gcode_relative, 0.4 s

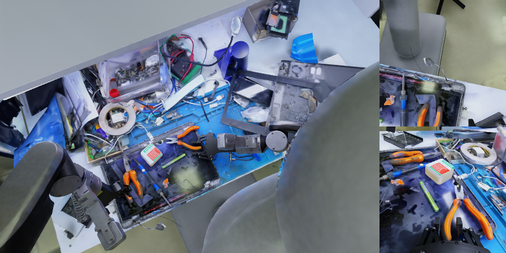R 266 34 25, 41 82 -40, 91 -40 12, 28. L 209 313 98, -31 -7 -95, -24 97 1, 67. Camera 129 123 819, 26 -12 -96, -43 -90 0

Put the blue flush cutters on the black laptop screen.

T1 G91 G1 X-3.9 Y0.0 Z20.0 A-0.2 B0.3 C0.0 S28.2
T2 G91 G1 X0.0 Y0.0 Z0.0 A0.0 B0.0 C0.0 S68.3
